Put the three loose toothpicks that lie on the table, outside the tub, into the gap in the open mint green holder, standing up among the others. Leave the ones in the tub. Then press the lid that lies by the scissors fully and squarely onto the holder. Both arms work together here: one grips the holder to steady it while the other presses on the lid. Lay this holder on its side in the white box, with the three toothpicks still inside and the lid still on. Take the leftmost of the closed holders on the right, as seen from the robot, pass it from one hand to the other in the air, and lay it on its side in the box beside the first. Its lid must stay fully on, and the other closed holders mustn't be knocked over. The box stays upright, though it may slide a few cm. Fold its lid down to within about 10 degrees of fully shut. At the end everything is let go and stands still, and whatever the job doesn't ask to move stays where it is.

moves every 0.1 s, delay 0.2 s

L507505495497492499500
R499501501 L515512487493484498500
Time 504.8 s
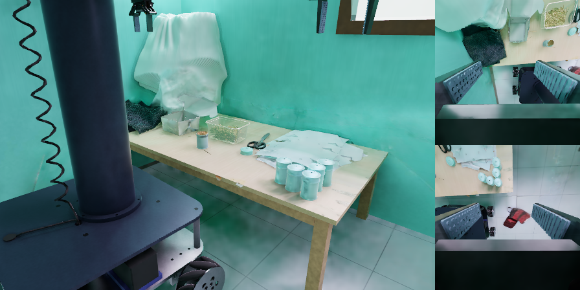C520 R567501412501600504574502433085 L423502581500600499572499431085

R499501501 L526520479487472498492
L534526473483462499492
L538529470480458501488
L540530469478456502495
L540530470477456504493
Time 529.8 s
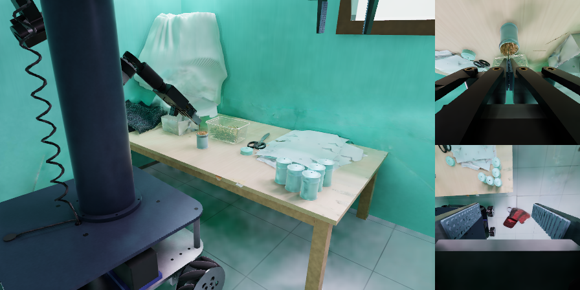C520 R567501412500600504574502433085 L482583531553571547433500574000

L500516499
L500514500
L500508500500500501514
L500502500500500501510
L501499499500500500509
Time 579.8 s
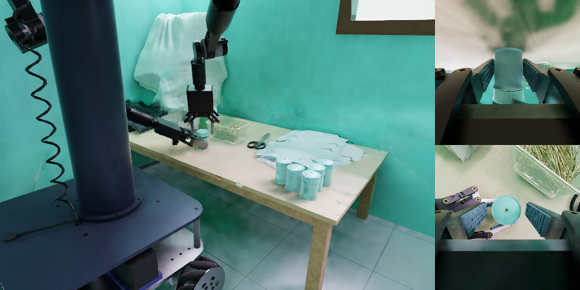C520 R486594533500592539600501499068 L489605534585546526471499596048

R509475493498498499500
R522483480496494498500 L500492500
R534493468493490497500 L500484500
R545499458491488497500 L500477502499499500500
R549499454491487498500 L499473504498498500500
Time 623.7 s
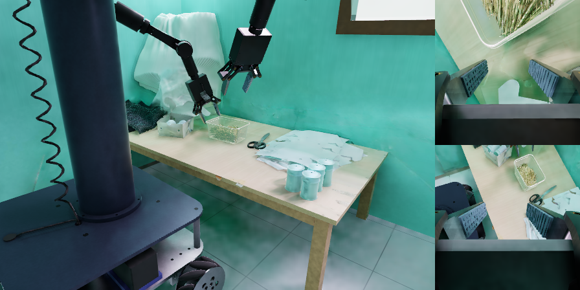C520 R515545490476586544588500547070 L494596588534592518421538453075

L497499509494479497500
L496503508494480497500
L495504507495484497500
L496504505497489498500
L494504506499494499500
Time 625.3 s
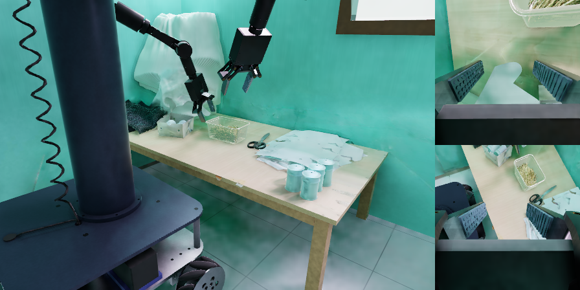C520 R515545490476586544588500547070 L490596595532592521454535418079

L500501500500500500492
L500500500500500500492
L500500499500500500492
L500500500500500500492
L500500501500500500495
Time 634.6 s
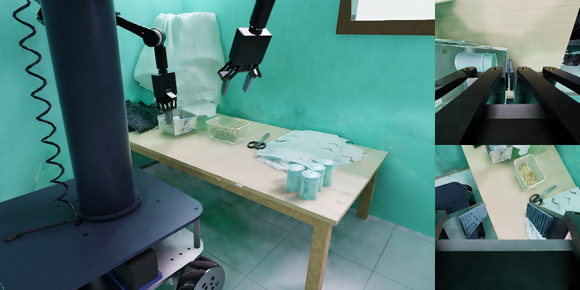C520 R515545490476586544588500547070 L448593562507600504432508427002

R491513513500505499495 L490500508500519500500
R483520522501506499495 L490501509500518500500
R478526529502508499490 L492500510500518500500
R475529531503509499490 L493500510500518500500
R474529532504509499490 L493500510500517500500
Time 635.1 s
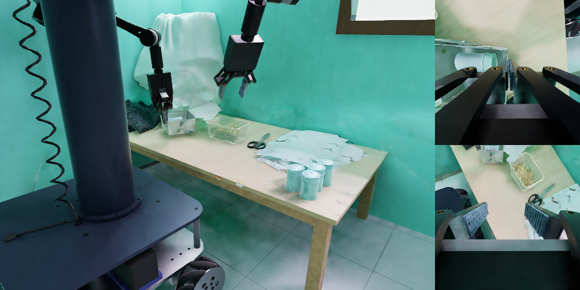C520 R511552499483586548593499536063 L442593566507600501409507459002

R473530533505509499490 L494500510500516500500
R472530533505510500490 L495500511500516500500
R471529532506510500490 L496500511500516500500
R471528533507510500490 L496500511500514500500
R470528532508510501490 L497500509500513500500
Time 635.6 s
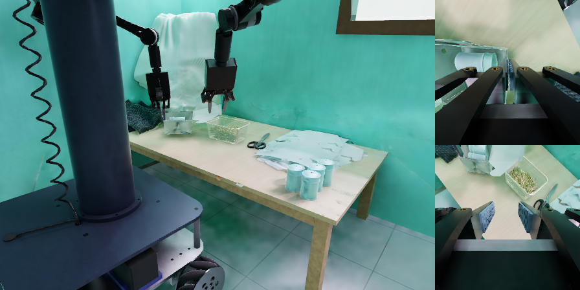C520 R498568516494581558599496515042 L439593571507600499401507491002

R470528532508510501490 L498500508500512500500
R471525529508508501490 L499500508500510500500
R471522526508508501490 L499499507500509500500
R478517518506506501490 L499499505500507500500
R483510512505503501490 L500500504500506500500
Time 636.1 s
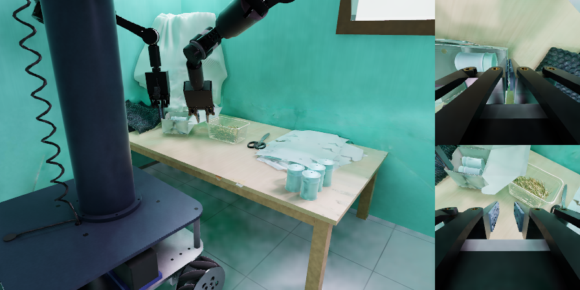C520 R486582531505572569600499495019 L438593575507600497401507512002

R493505506502501500495 L500500502500503500500
R497502501500500500492
hold
hold
hold
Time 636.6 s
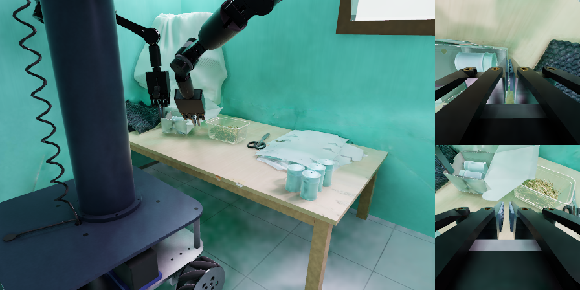C520 R481584535506569572600500492005 L438593576506600497402507518002

hold
hold
R500506505
R501511510
R500515513
R500517515
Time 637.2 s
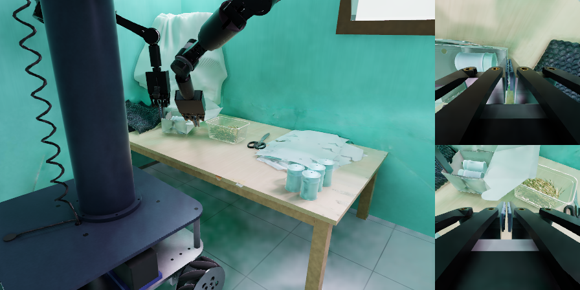C520 R482587536506569572600500492003 L438593576506600497402507518002

R499516516
R499515516
R499511514
R499508512
R499500508
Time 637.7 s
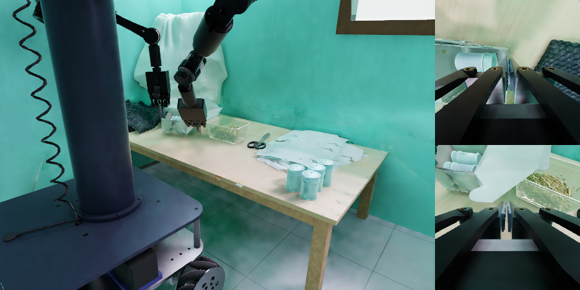C520 R482595544506569572600500492003 L438593576506600497402507518002

R499493505
R499488503
R498485503
R497484502501499500500
R496483502
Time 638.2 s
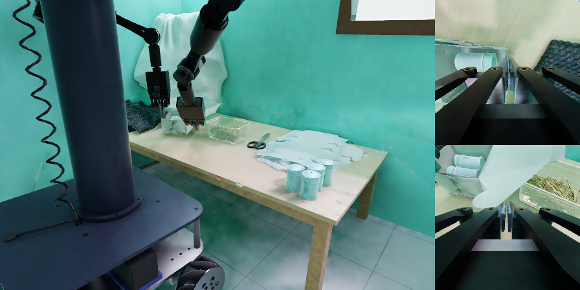C520 R480592546505569572600501493003 L438593577506600497402507517002

R494484502503498499500
R492483502504498499500
R490485502504498499500
R489485502505498500500
R487487503506497500500
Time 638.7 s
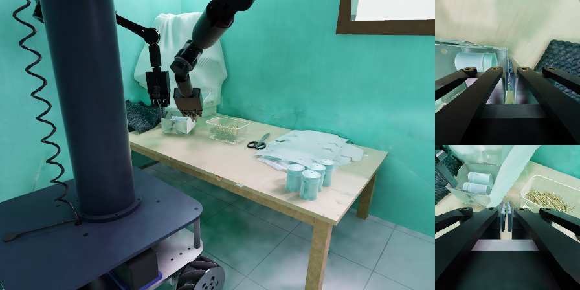C520 R477582548503565576600500496003 L438593577506600497402507517002

R486489503506496499500
R487490502505496499500
R489492501504496500500
R496495498502497500500
R502497495
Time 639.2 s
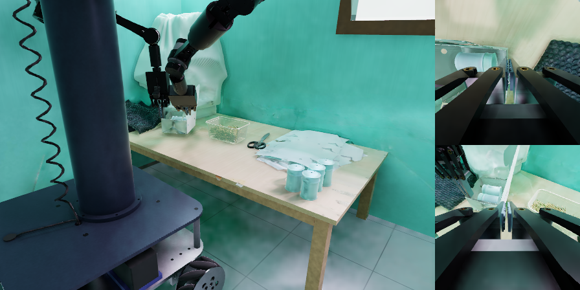C520 R470576549499557582600500502003 L438593577506600497402507517002

R503499496
hold
hold
hold
R501495493
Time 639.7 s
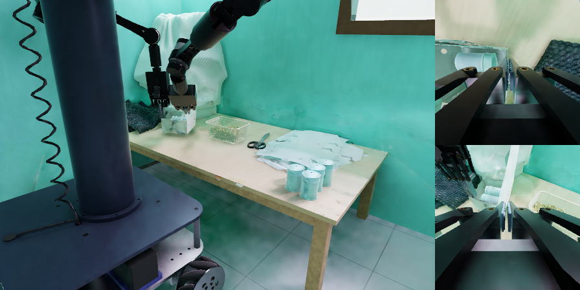C520 R471576548498557582600500503003 L438593577506600497402507517002

R503490486
R509487476499499500500
R513484470498499499500
R524485465494496499500
R530486462490493499500
R537484460489492499500 L500500499500498500500
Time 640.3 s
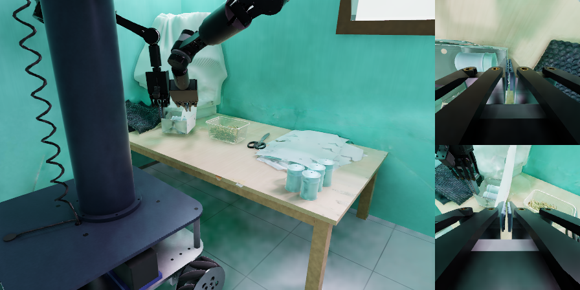C520 R474569535494560580600499508003 L438593577506600497402507517002

R536481459489491500500 L501500499500496500500
R538480459491492501500 L501501498500493500500
R537479459493492502500 L501501496500491500500
R537480460496493503500 L502500495500490500500
R536479461498494504500 L503500495500489500500
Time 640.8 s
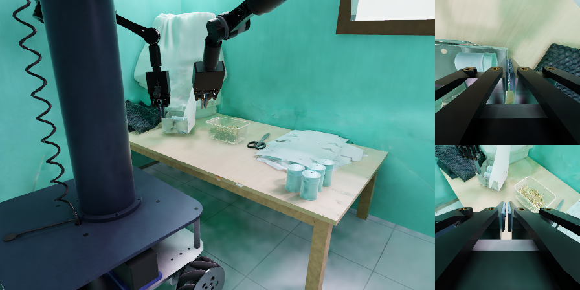C520 R491561516484573567597499525003 L438593576506600497401507509002

R534480465501496503500 L504501495500487501500
R532481471504499503500 L504501495500486501500
R524487478505501501500 L506500493500486500500
R517493485504502500500 L506500494500485500500
R507497493 L506501495500484500500
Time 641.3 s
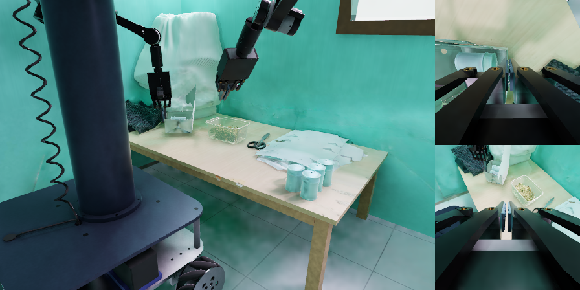C520 R509550498475571566594501534003 L440593573507600499402506483002

R502500497 L507501494500484501500
L507500495500484501500
L508500495500484500500
L508501496500484500500
L509501496500484500500
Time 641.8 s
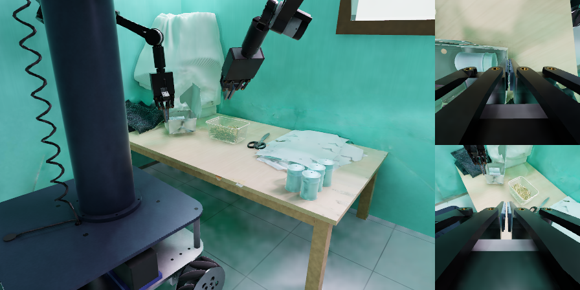C520 R510549496475569568594500534003 L444593570506600500410506457002

L509500497500485500500
L509500498500486501500
L508500498500487501500
L508500498500488500500
L507501499500489500500
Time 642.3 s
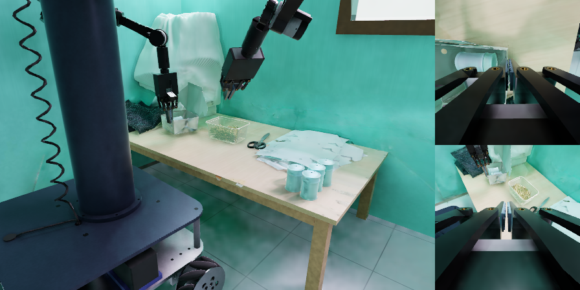C520 R510549496475569568594500534003 L449593569505600502427505432002

L506500500500490500500
L505500500500493500500
L504500500500495500500
L502502499500497500500
L501505499
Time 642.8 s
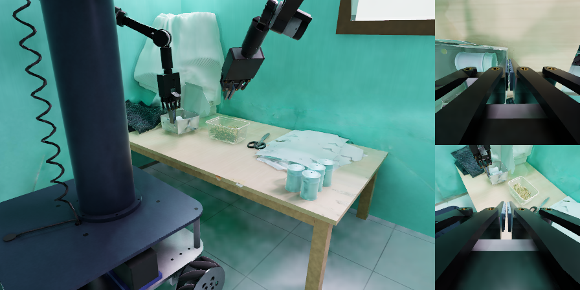C520 R510549496475569568594500534003 L451594569505600502439505421002

L500505500
L500504500
L500502500500499500521
L500501499499499500521
L500500499500500500517
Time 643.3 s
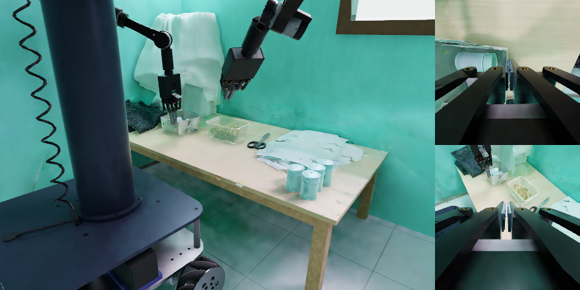C520 R510549496475569568594500534003 L452595569505600503440505420005

L500500500500500500505
hold
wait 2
L500490500
L500479500
L503470504501501499505
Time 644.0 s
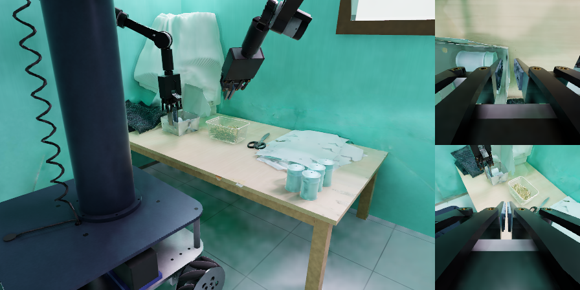C520 R510549496475569568594500534003 L452594569505600502439505421020

L506466506502501498505
L516463515504504496531
L525461523506507495529
L530458527508508493535
L531456527509509492519
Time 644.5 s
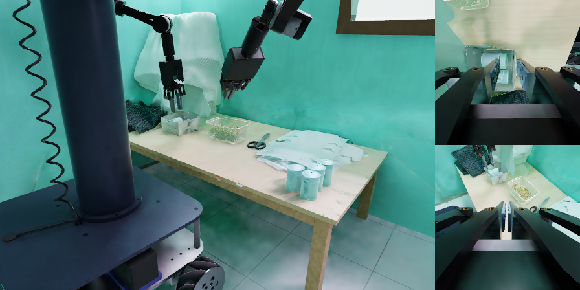C520 R510549496475569568594500534003 L458576574510599507436512424047

L528459526509508493512
L526463523508507494500
L519473517506505495500
L513482512504503496500
L505492505
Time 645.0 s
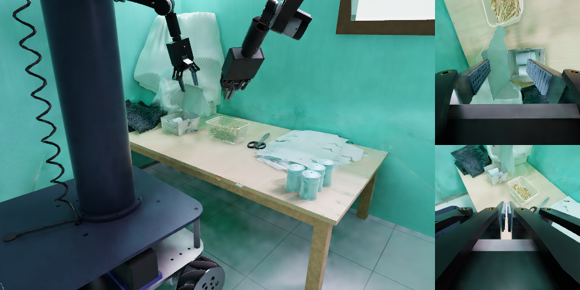C520 R510549496475569568594500534003 L472556587523595520429530437064

L501497502
L500500500
hold
L500505506498499502500
L500510512496498505500
L501515515496497505500
